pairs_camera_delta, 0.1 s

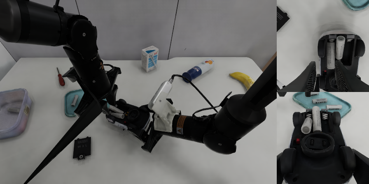R 2 84 457, -76 -1 65, 46 -71 53, 80. L -86 41 427, 14 66 74, 45 -70 55, 26. Camera 465, 1 -66 -75

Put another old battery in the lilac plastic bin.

R: position x=+0 y=+0 z=+0 grip=-41 | L: position x=+32 y=+14 z=+11 rotation rx=+1.3 ry=+1.0 rz=-0.3 grip=+1
